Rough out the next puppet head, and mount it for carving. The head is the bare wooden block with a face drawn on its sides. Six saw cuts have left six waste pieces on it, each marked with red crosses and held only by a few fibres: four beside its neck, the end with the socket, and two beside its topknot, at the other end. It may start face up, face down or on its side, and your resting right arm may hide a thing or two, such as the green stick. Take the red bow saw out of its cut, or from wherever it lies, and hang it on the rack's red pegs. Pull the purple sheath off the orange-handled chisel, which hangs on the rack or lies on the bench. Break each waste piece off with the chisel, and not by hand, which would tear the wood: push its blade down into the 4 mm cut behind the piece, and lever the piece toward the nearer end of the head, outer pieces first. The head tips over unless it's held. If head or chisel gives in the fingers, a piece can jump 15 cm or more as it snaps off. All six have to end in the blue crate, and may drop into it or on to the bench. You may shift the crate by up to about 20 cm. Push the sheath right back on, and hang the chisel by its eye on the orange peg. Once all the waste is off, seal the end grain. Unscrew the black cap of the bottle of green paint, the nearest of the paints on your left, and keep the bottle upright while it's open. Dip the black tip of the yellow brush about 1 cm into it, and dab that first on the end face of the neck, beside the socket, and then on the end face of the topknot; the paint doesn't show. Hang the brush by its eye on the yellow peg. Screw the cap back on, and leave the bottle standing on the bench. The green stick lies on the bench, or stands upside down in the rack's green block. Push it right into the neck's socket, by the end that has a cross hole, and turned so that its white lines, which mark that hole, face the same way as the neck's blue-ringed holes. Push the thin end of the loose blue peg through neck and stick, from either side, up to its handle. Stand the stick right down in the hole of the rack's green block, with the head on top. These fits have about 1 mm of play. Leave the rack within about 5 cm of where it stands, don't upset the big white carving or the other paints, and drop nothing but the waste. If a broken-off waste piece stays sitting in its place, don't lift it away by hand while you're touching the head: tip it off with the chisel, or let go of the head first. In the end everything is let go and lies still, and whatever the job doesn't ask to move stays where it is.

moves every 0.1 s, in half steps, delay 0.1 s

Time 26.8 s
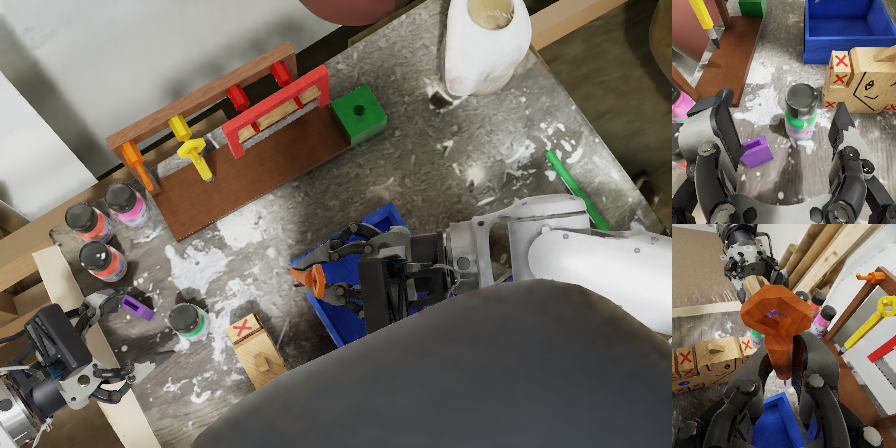C578 R492709281402516490486473595015e625676260 L454731276578527557558504418074e406665178

R547500497508488501490 L511480504503514503500
R549502498506490500490 L516480503504518508500
R563494490510482501490 L526474498504528512500
R548502495507488498490 L517474506506518506500
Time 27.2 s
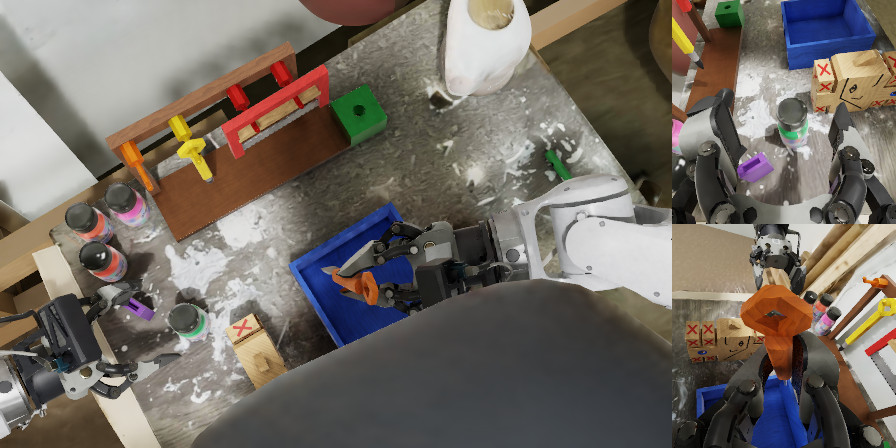C578 R504707280403515480476466591015e631668261 L458728275584531544544508411074e405664182

R518504502 L520478505506520508500
L526480498506530515500e485476539
L528470503509532516500e482470547
L523476500508532520500
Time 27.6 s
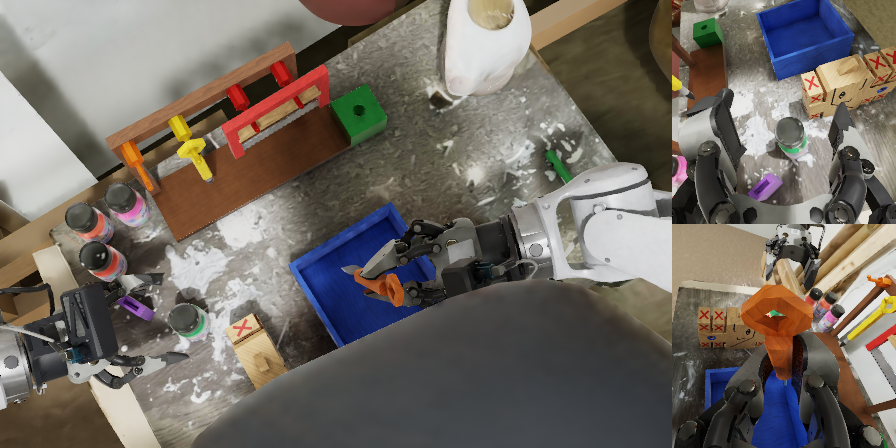C578 R508708280404516477473464589015e633664262 L462724275588537530526515405074e403661188

L524482498507532522500
L528482499510530520500
L527484496510530520500
L525488496509530522500e490464541
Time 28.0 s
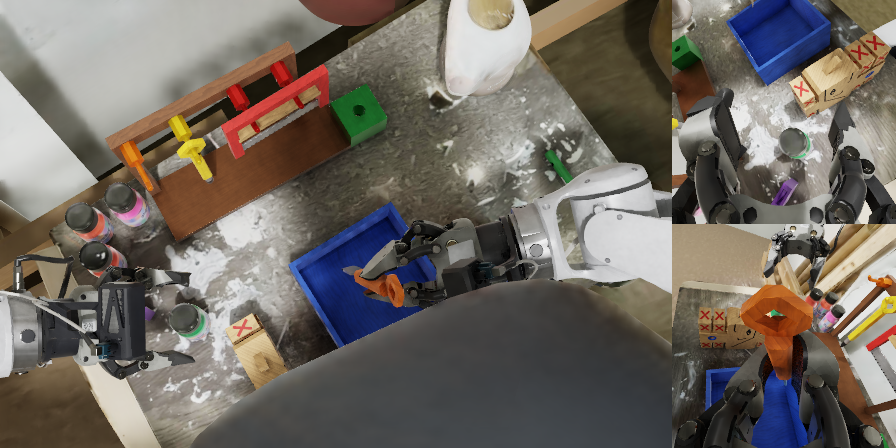C578 R508708280404516477472464589015e633664262 L466721274586550512501522403074e402657195

L525490496509528522500e488460542
L520494492510528527500
L520496492510526527500
L523496493511526525500
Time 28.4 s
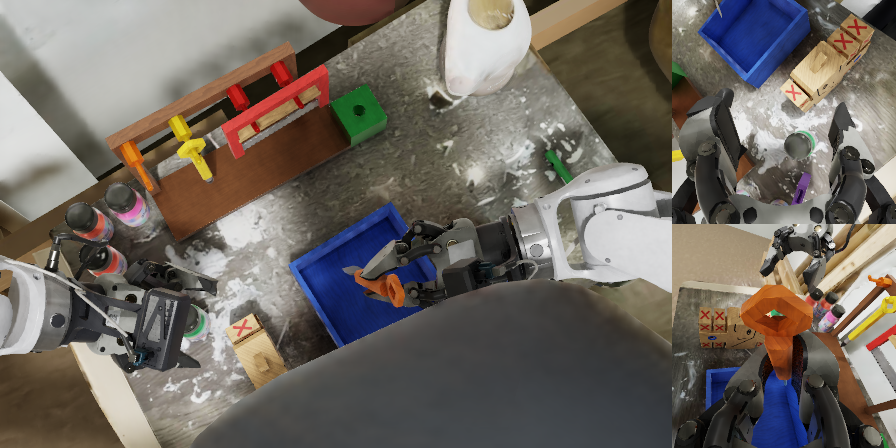C578 R508708280404516477472465589015e633664262 L470721272576564500478526406074e400651203

L522500491511526525500e498466537
L522502491512526525500e498458542
L517504489511526529500
L518504489511524529500
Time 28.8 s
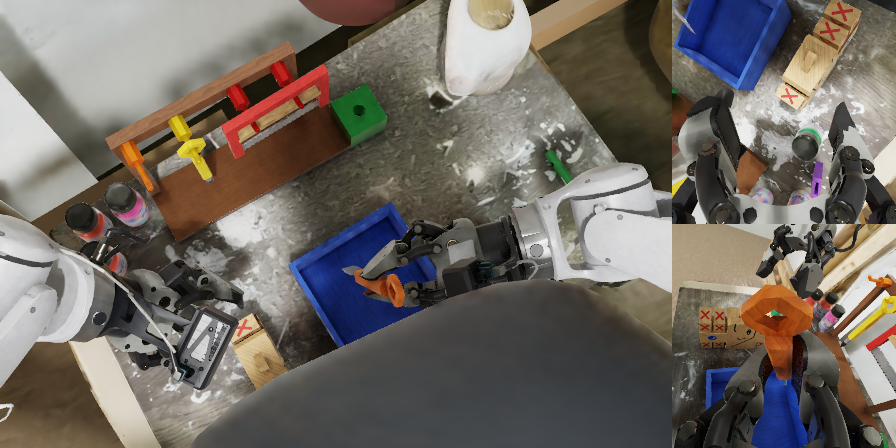C578 R508708280404516477472465589015e633664262 L473722271562578493456526414074e400645210

L518506489512524527500
L517508487510524527500
L518510485509522529500e515446554
L515510486511522529500
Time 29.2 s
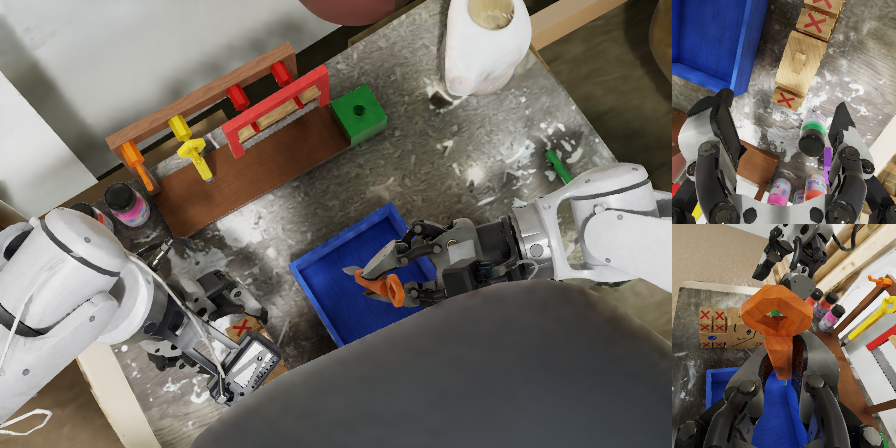C578 R508708280404516477472465589015e633664262 L476724269543590491438522424074e402637219

L515512486513522530500
L516512484513522530500e533454558
L511506487507514517500e526458543
L508506490506512515500
